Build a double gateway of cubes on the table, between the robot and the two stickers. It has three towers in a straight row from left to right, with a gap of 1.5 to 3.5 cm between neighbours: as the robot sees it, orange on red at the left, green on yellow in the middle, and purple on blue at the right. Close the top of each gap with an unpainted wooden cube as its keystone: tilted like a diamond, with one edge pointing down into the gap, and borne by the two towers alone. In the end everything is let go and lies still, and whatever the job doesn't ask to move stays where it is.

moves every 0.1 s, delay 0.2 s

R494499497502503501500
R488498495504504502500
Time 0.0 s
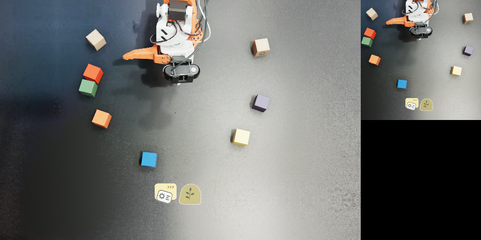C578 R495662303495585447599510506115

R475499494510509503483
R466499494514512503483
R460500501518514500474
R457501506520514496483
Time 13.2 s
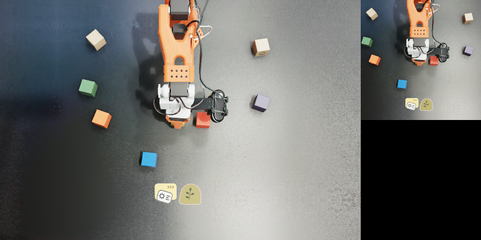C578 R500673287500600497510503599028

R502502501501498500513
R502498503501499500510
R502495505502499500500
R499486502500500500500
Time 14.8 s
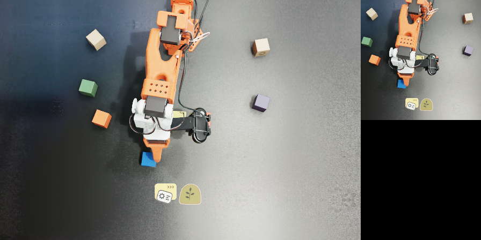C578 R489663272498599486505514599048

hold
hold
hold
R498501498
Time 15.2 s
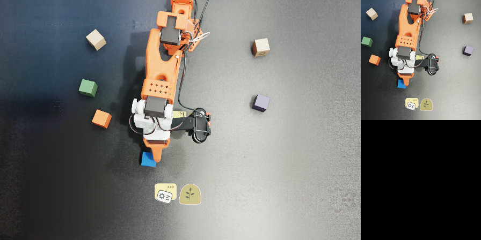C578 R489663272498599486505514599048

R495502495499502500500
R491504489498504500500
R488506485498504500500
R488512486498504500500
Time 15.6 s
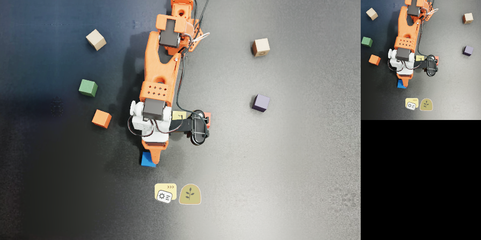C578 R488663270498599486506514599048

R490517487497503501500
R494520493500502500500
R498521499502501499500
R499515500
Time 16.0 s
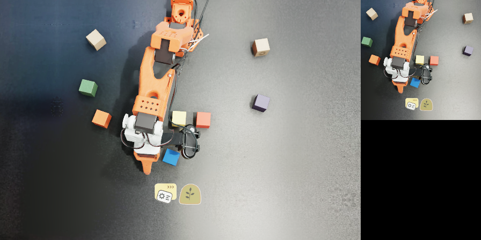C578 R484669266497599486510515598048

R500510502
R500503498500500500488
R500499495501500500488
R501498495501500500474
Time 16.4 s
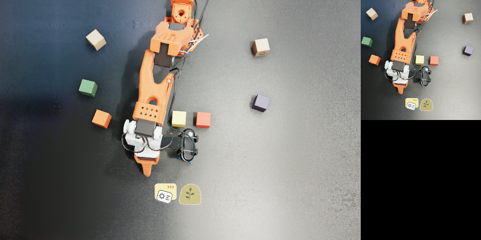C578 R484674265497599486510514598046

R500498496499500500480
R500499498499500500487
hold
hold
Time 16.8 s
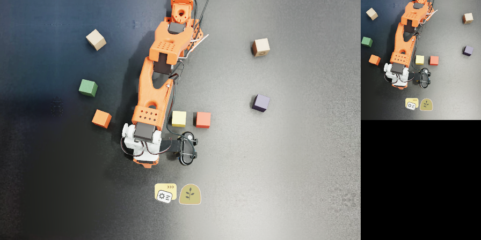C578 R484674264497599487511513599021

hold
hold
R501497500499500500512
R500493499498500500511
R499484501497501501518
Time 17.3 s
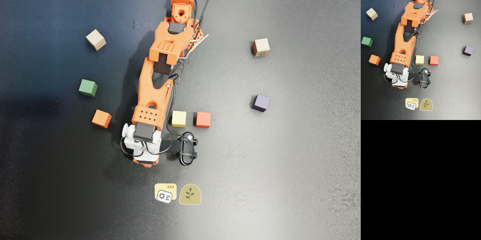C578 R484674264497599487510513599020

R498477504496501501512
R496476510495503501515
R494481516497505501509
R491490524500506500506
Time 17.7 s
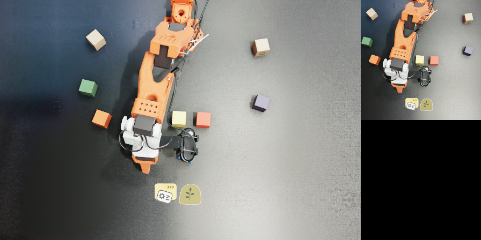C578 R484667265496598482511518598040

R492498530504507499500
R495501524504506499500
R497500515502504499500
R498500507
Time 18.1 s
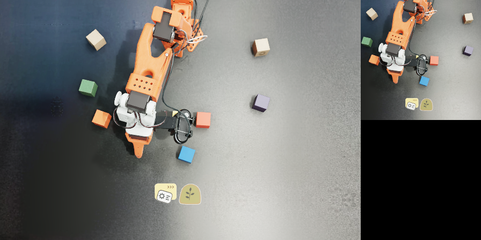C578 R481664275496599486518515597047

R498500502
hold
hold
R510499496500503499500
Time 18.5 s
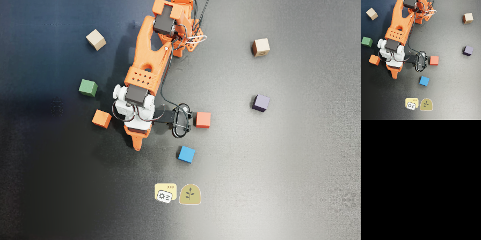C578 R481664278496599488520513597047

R520499493501505498500
R538498488502508496500
R549498485503511496500
R543498489502507497500
R530498494501505498500
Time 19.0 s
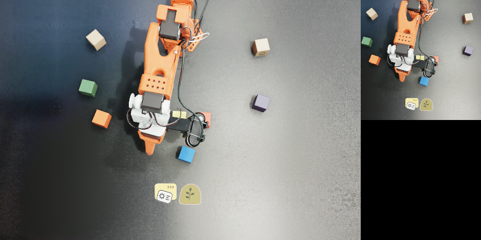C578 R491663274499599489531510595047

R514499498501503499500
R505500499
hold
hold
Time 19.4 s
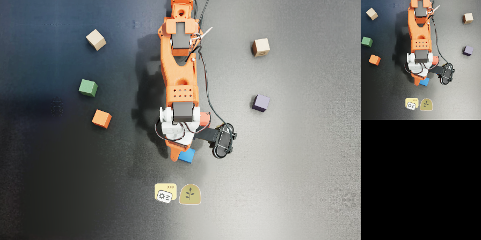C578 R501663272500600491536508593047

R504502495498499500500
R507503490496498500500
R511511489498497500500
R512518489500496500500
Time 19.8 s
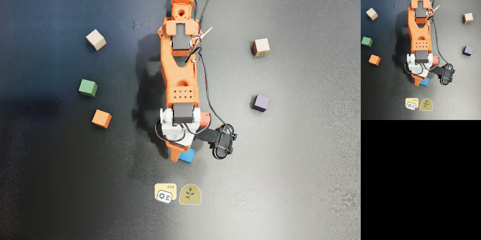C578 R501663271501600491536508593047

R508522493503498500500
R504521496503499500500
R502516500503500500500
R502511502503500500500
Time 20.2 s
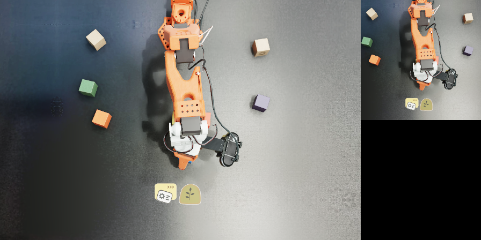C578 R505671268501600493532506595047

R499504499502501500487
R496501497501502500487
R497499496500502500475
R498499498500502500482
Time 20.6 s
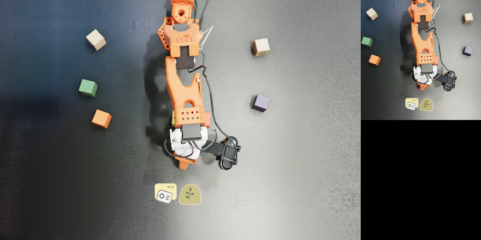C578 R505674267501600496531504595040

R499500499500501500489
R499500500501501500491
R499500500501501500491
R499500500500501500492
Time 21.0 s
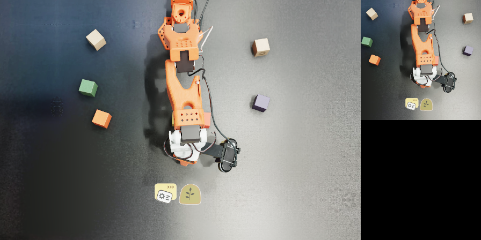C578 R504674267501600496532504595028

hold
hold
hold
R500494499497499500490
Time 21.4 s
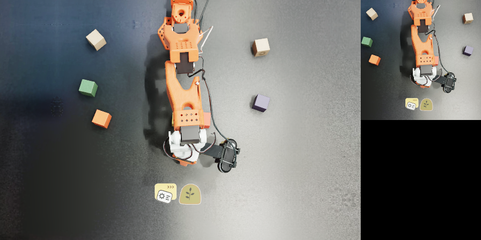C578 R504674267500600496533503594028

R499489498495497500490
R490483506495495500490
R481480515496493501490
R472483529500490502490
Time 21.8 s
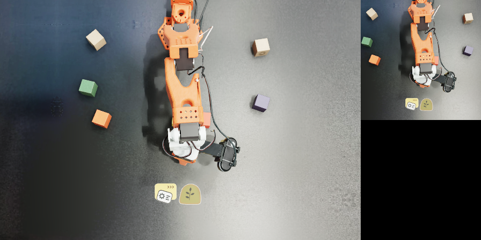C578 R503671267501600493532506595028

R469487537502487502490
R472491538503489501490
R478495536503489501490
R487506525502492501490
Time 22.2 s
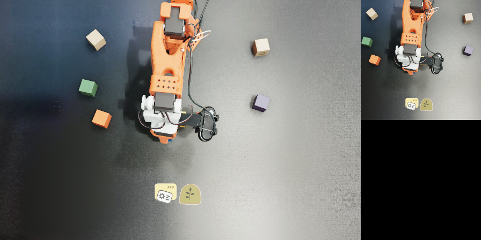C578 R492664279499600494518506598028

R493516514500496500490
R498522507501497500490
R500523504502498500490
R501517502
